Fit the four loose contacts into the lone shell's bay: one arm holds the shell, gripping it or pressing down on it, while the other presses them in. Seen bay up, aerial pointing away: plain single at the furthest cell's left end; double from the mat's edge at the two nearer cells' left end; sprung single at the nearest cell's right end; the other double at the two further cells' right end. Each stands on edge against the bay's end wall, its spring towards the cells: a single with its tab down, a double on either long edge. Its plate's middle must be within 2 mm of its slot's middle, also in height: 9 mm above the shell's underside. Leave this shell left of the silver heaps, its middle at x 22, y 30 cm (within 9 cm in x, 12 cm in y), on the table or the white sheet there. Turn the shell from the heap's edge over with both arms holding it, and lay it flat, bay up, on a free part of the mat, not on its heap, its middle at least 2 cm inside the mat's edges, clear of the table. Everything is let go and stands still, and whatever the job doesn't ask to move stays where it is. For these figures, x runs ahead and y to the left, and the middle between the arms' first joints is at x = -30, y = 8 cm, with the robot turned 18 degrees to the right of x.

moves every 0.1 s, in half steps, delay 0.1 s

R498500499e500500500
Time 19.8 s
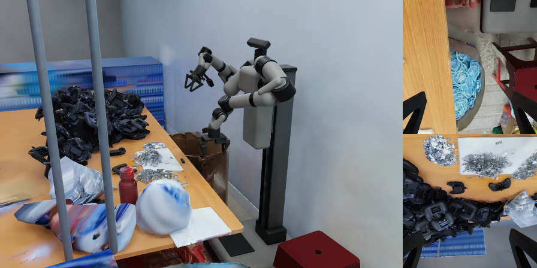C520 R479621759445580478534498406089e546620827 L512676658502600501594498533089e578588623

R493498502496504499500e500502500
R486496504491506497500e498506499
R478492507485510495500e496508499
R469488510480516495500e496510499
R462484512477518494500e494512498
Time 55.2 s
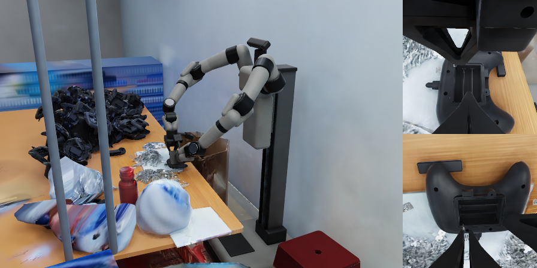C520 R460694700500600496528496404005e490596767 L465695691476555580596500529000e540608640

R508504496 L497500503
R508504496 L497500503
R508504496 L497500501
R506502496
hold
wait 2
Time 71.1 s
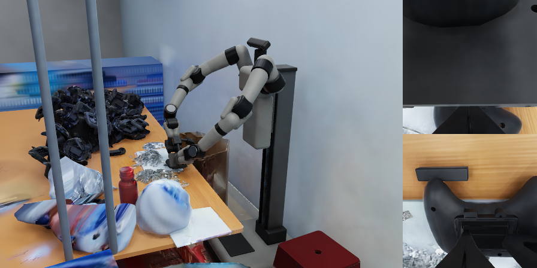C520 R460701701496599510530510405000e490600761 L464699692475554580596501529000e539611642

R499504497
R499506496
R499506497
R501504498
hold
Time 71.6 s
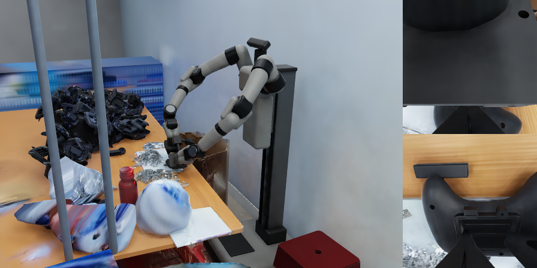C520 R459701701496599510529510405000e490600761 L464699692475554580596501529000e539611642

hold
R501488496
R501476496
R500466500 L500482500
R494462506498500499500 L499464502
R488468521485502495514 L498456487492498497500
R487472529472502490506 L487446470485494499500
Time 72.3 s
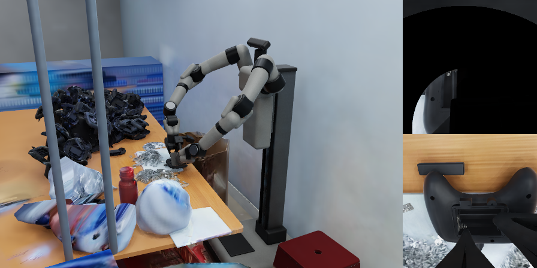C520 R461696699498600506531506405001e490598763 L467698693478556580596498528000e540608641

R485476541467502490506 L483452464473492497500
R483478543467500490500 L488466468467492492500
R488478540468500489500 L487470476465492492500
R488480538468500489500 L487468478465494492500
R493484538468500489505 L488472481467494492500
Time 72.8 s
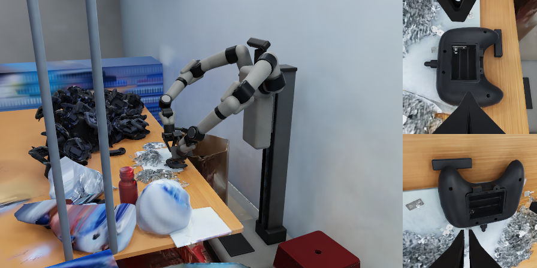C520 R458689706508597475530474408005e492595776 L468693685481577560594496534000e540593640

R493484538466500488505 L488474487467494492500
R495484538466500488506 L490484488467496490514
R494484540468500489505 L490486488465496490508
R495484538469500487506 L490492488465496490510
R493484538469500487500 L490494486467496490500e477490530
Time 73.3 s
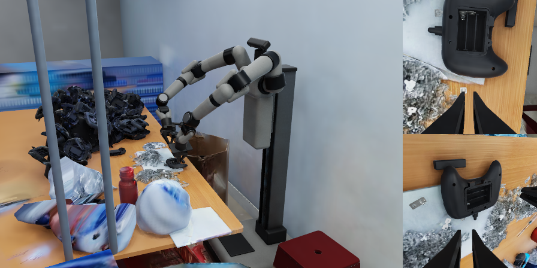C520 R457683712519582446528443423012e494598786 L469692679489594532591497541008e536584647

R492486540468500489505 L491500484467494490509e474498531
R494486540468500489500 L489500483465494492507
R495488538469500487505e522586546 L487508493472498494507
R496488535472500488500e535632551 L489514500480500495500
R510508531481500489500e537622534 L491510497488498498500
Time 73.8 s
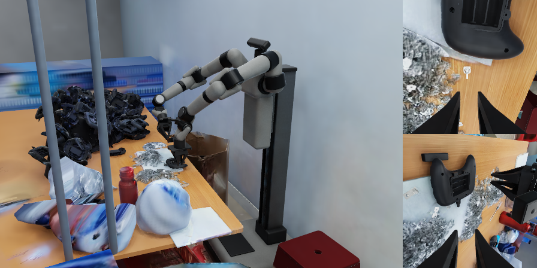C520 R452675719526560424523420445018e496608792 L470695674499600504589499546019e529585655

R524534528495500490500e527578514 L495512502
R519528511503500492500 L492512504
R506502494 L491510501
R496490494e503516497 L490508503
R497492497e505520498 L490506505
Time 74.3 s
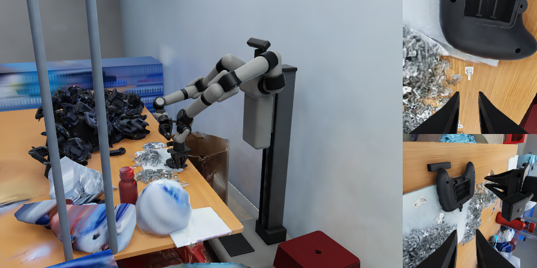C520 R454678723528555422519417448019e500623796 L470699673501600499588499547020e527588657

R505500498 L489506507
R507506498 L490506505
L490506505
R496498501 L489500507
Re504518495 L489496507
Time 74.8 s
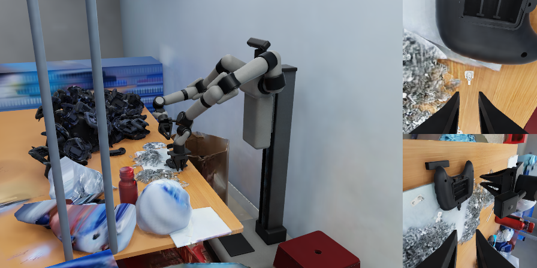C520 R454678723529555422519417448019e501625796 L471702673501600499588499547020e527590657

Re505516498 L487494506
R504504499 L487494506
L488494504
L490494505
L493496502
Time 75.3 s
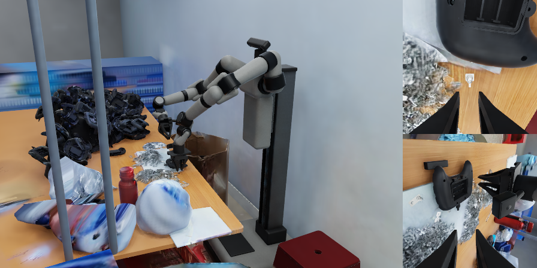C520 R454678722529555422519417448019e502627796 L470702673501600500589500546020e527590657

L495498502
hold
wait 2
L501504503
L501508504
L500510506
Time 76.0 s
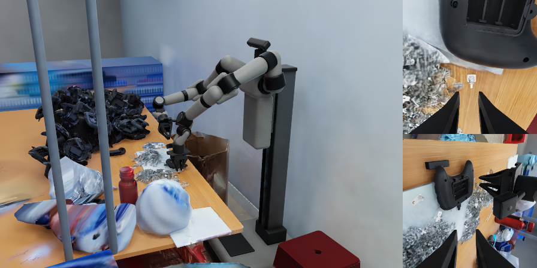C520 R454678723528555422519417448019e502627796 L469702673500600499589500546020e527590658

L502510507
L502510505
L502510501
L502512501
L501510503
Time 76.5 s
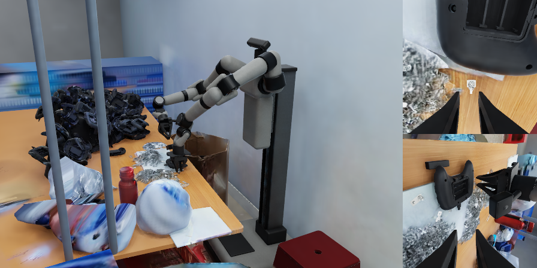C520 R454678723528555422519417448019e502627796 L469704674500600499589501546020e526591658

L501506503
hold
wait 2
L501504503
L503506503
L501508503
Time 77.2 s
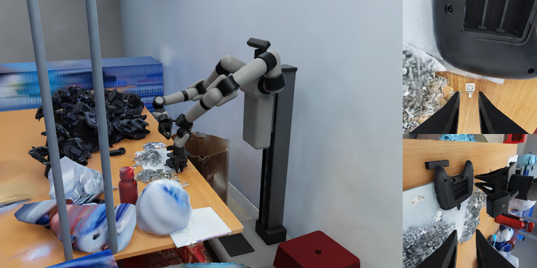C520 R454678723528555422519417448019e502627796 L469705674500600499589500546020e526593658

L502510501
L500506500
hold
hold
hold
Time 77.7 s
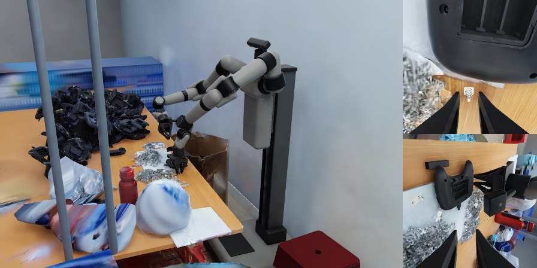C520 R454678723528555422519417448019e502627796 L470706674500600500589500546020e526594658

hold
L500498500
L500498500500498500486
L500498500500498500486
L500500500500500500494
L500500500
hold
